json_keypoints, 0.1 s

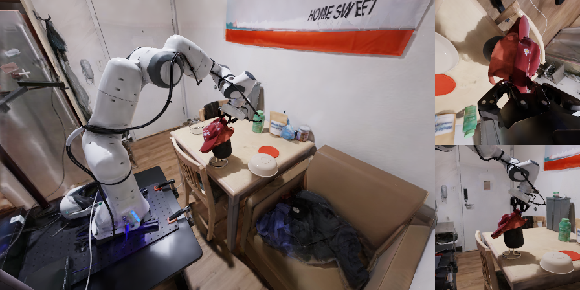R 631 220 309, -15 42 -89, -67 62 41, 42. Camera 68 -603 819, 44 70 -57, 85 -53 0
{"arm": {"points": [649.2, 168.6, 415.7, 651.5, 200.7, 296.1, 610.0, 238.6, 321.2]}}

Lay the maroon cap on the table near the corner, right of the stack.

{"arm": {"points": [648.3, 163.4, 440.8, 630.8, 216.0, 333.9, 617.4, 228.6, 344.4]}}
